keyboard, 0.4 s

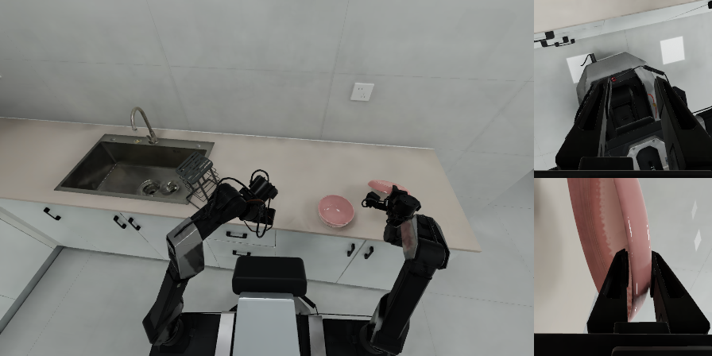R 494 756 570, 32 18 93, 7 -98 17, 13. L -22 682 401, 29 89 36, 93 -17 -32, 33. Camera 903, -2 76 64, 100 2 0

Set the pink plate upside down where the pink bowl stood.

R> d2 f32 s1 x13 L> a4 f5 s5 k2 q2 j1
